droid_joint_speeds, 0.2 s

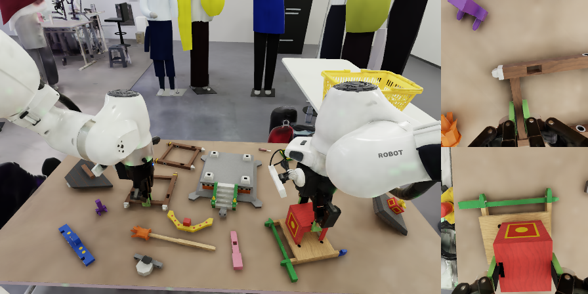R joints 39 -26 -6 -157 -3 132 -64, 306 -205 88, 0 0 -100, 98 22 0, 69. L joints 0 -6 -23 -149 -4 143 -107, 400 242 19, -1 0 -100, 100 -4 -1, 12. Camera -101 18 577, 82 1 -57, 3 -100 2

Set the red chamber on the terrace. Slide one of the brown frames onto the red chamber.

[-0.01, -0.14, 0.02, 0.12, 0.02, -0.25, 0.11, 0.67, -0.06, -0.28, 0.07, 0.05, -0.19, -0.26, 0.26, 1.00]
